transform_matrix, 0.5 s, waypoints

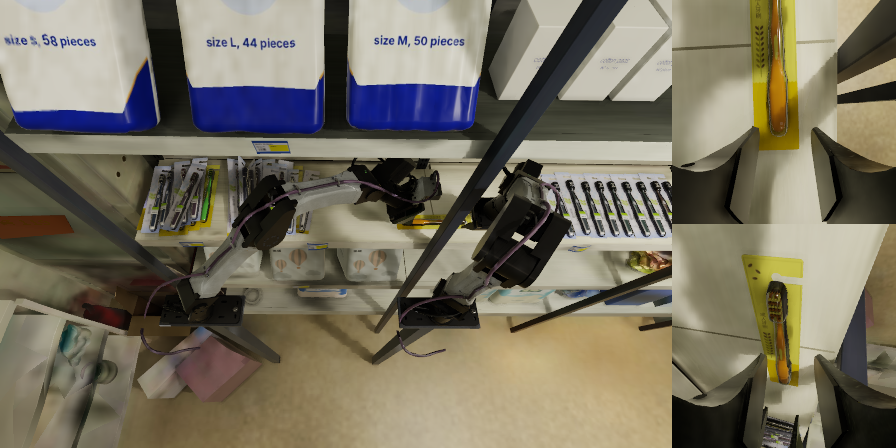R 253 -411 66, 23 3 -97, -97 0 -23, 38. L 267 -248 71, 0 -75 -66, -100 0 -1, 42. Camera -197 -26 898, 46 -1 -89, 1 -100 2
right matrix: 0.002 -0.974 0.228 0.253 -1.000 0.004 0.026 -0.411 -0.026 -0.228 -0.973 0.066; gripper: 0.038
left matrix: -0.011 -1.000 0.005 0.267 -0.656 0.003 -0.754 -0.248 0.754 -0.011 -0.656 0.071; gripper: 0.042

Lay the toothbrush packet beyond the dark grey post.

right matrix: -0.006 -0.972 0.236 0.256 -1.000 0.006 -0.001 -0.414 0.000 -0.236 -0.972 0.059
left matrix: -0.007 -1.000 -0.015 0.263 -0.660 0.016 -0.751 -0.241 0.751 0.004 -0.660 0.081
